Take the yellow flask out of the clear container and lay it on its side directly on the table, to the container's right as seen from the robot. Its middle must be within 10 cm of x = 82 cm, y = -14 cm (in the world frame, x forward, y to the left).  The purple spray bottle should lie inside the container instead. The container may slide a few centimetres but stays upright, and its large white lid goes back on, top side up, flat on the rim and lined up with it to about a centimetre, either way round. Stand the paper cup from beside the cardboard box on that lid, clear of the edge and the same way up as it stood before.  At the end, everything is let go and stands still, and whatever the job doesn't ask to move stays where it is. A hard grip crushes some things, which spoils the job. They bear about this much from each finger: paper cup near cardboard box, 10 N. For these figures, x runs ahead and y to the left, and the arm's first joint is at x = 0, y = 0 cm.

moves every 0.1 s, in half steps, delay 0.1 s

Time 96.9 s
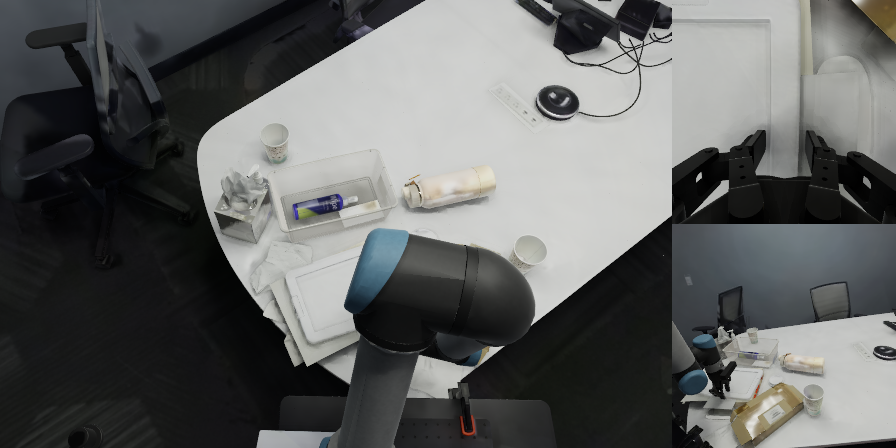C563 R535814345498600505535505406038

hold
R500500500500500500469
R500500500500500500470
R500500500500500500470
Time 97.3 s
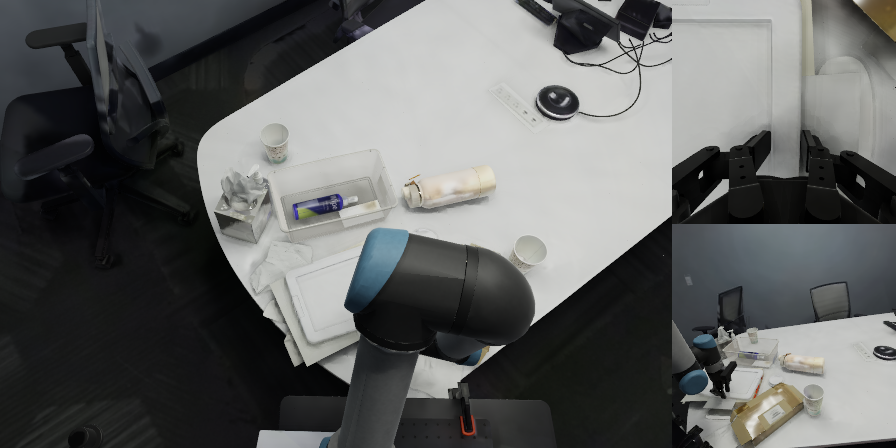C563 R535814345498600505535505406030

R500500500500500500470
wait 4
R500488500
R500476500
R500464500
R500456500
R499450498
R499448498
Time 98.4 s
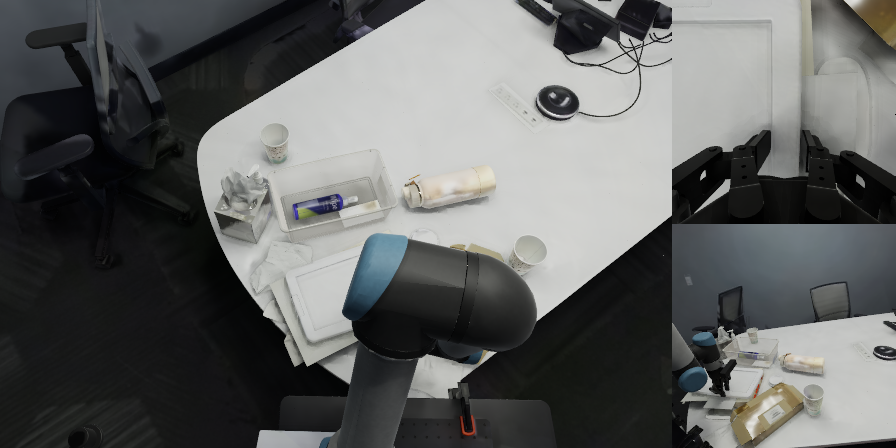C563 R535811345498600505535505406030

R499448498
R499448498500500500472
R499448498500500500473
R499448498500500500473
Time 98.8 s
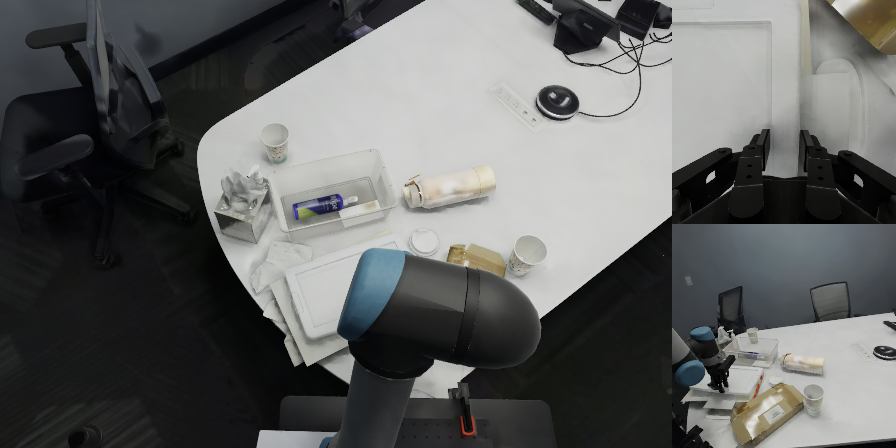C563 R535805345498600505535505406027

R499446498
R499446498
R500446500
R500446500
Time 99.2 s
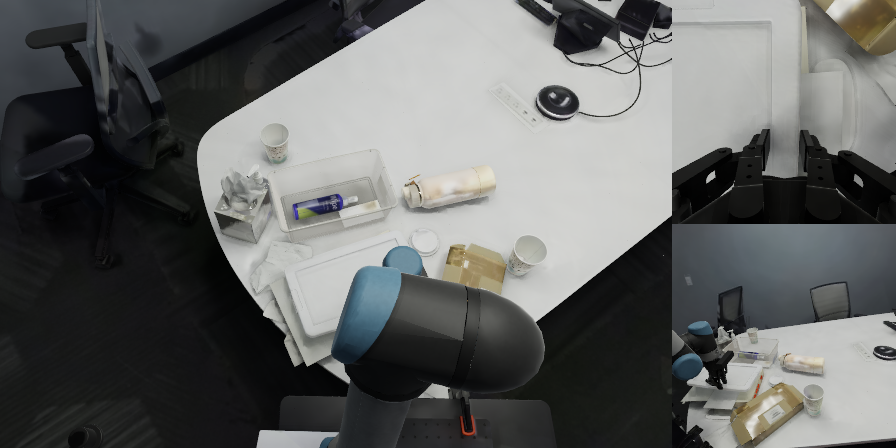C563 R535799345497600504535505406027

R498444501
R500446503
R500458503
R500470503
